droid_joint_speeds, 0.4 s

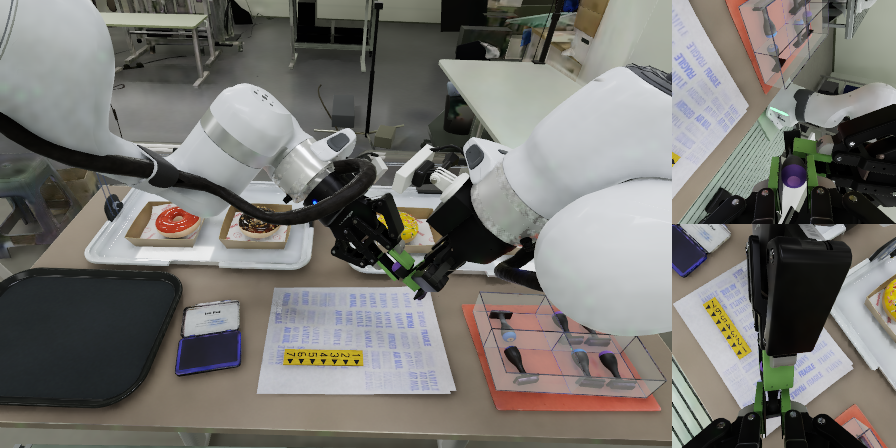R joints 42 -41 -2 -163 12 149 -22, 310 -120 175, 25 38 -89, 84 -55 0, 15. L joints -25 8 -12 -119 -66 110 21, 327 -97 181, -50 -72 -48, -8 -51 86, 25. Camera -65 3 573, 78 -1 -63, 1 -100 3

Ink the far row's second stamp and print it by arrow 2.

[-0.01, -0.03, 0.00, 0.00, -0.01, -0.03, 0.00, 0.65, 0.00, -0.01, 0.00, 0.00, 0.00, 0.00, 0.00, 1.00]
